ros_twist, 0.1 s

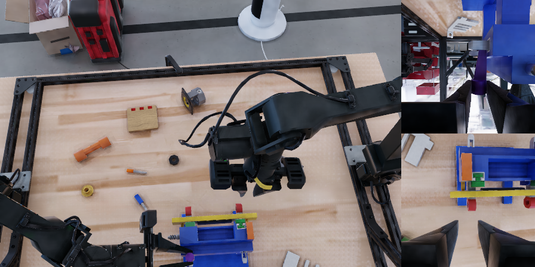R -69 -118 191, -23 14 -96, 3 99 13, 24. L -183 18 169, -1 -97 -26, 100 -1 0, 17. Camera -271 -10 904, 44 -3 -90, -8 -100 -1

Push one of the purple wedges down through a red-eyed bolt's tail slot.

right_twist: {linear: {x: 0.000, y: 0.000, z: 0.000}, angular: {x: 0.00, y: 0.00, z: 0.00}}
right_gripper: {position: 0.024}
left_twist: {linear: {x: 0.003, y: -0.001, z: -0.004}, angular: {x: 0.00, y: 0.00, z: 0.00}}
left_gripper: {position: 0.000}
